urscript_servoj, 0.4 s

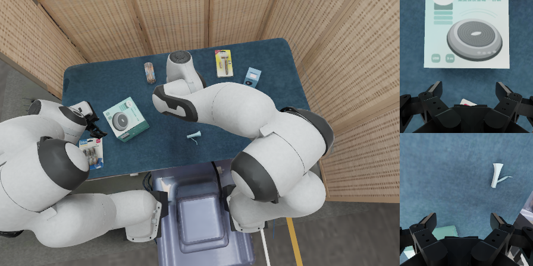R joints 17 4 14 -132 12 136 49, 429 46 195, -8 15 -99, -95 -32 2, 85. L joints 6 -1 23 -151 -28 147 69, 387 424 124, 13 -23 -96, -88 -48 0, 85. Camera 20 -35 1074, 30 -2 -95, -8 -100 -1
servoj([0.3033, 0.0666, 0.2490, -2.3007, 0.2162, 2.3684, 0.8583]) # right
rq_move(0) # right
servoj([0.1057, -0.0177, 0.3929, -2.6321, -0.4872, 2.5656, 1.1965]) # left
rq_move(0) # left

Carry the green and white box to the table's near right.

servoj([0.3492, 0.2706, 0.2702, -2.1190, 0.1913, 2.3958, 0.8820]) # right
servoj([0.0981, -0.0082, 0.3994, -2.6276, -0.4933, 2.5693, 1.2032]) # left
